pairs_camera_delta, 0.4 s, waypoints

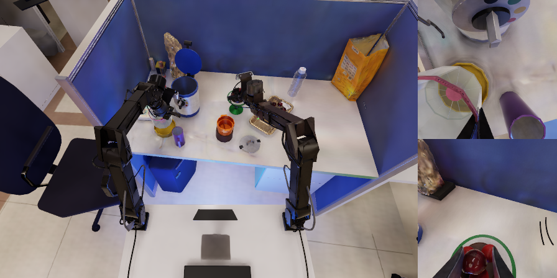R 145 -241 1031, -25 -53 81, 96 -25 13, 32. L -186 -104 986, 15 25 96, 90 36 -24, 2. Camera 916, -1 -52 -85

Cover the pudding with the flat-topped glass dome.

R: position x=+0 y=+0 z=+0 grip=-1 | L: position x=+2 y=-2 z=-2 rotation rx=+0.3 ry=+0.7 rz=+0.1 grip=-2
